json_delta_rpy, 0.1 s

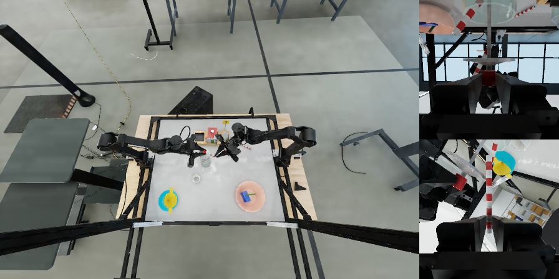R -25 -17 227, -57 79 -22, -60 -59 -54, 7. L 6 51 208, -3 -94 -33, 100 -3 -1, 18. Camera -295 0 1026, 42 2 -91, 0 -100 -3

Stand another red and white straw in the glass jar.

{"right": {"position": {"x": -3.2, "y": 3.5, "z": -3.6}, "grip": 0.00}, "left": {"grip": 0.00}}
